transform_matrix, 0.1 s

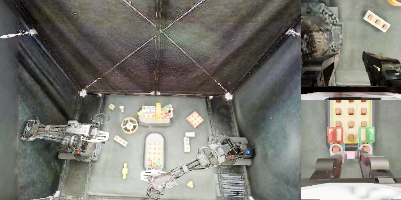R -148 1 116, 34 0 -94, -1 -100 -1, 26. L -2 335 200, 0 0 -100, 0 -100 0, 45. Camera -219 19 1228, 44 2 -90, 3 -100 0
right matrix: 0.942 -0.014 0.337 -0.148 -0.016 -1.000 0.003 0.001 0.336 -0.008 -0.942 0.116; gripper: 0.026
left matrix: 1.000 0.001 -0.001 -0.002 0.001 -1.000 -0.001 0.335 -0.001 0.001 -1.000 0.200; gripper: 0.045

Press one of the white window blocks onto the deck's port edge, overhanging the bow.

right matrix: 0.942 -0.014 0.336 -0.148 -0.013 -1.000 -0.005 -0.001 0.336 0.001 -0.942 0.117; gripper: 0.028
left matrix: 1.000 0.000 0.000 -0.002 0.000 -1.000 -0.002 0.335 0.000 0.002 -1.000 0.200; gripper: 0.046
